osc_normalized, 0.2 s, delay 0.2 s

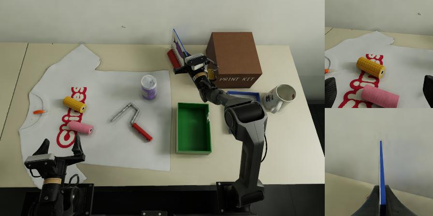R 578 -135 124, 93 34 -12, 35 -94 -1, 5. L 178 316 178, 97 9 -25, 11 -99 6, 100. Camera 2 -1 874, 39 -3 -92, -2 -100 3

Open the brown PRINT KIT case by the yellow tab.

[0.000, 0.000, 0.000, 0.000, 0.000, 0.000, 0.40, 0.000, 0.000, 0.000, 0.000, 0.000, 0.000, -1.00]
